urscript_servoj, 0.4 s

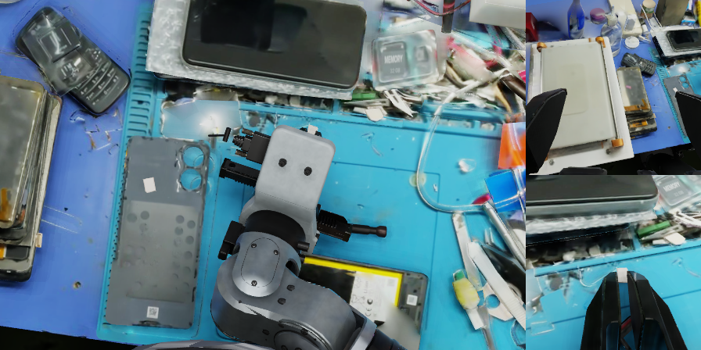R joints -22 -5 49 -5 43 13 -76, 256 -51 10, 77 -26 -59, -31 -95 2, 6. L joints 61 56 110 -32 -83 63 -47, 150 288 272, 77 -27 -58, -32 -95 2, 82. Camera 147 -5 860, 9 -1 -100, 2 -100 1
servoj([-0.3794, -0.0956, 0.8639, -0.0896, 0.7473, 0.2314, -1.3259]) # right
rq_move(235) # right
servoj([1.0565, 0.9790, 1.9156, -0.5516, -1.4552, 1.0986, -0.8161]) # left
rq_move(0) # left

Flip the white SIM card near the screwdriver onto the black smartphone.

servoj([-0.4018, -0.2735, 0.9037, -0.2876, 0.8328, 0.3758, -1.1887]) # right
rq_move(246) # right
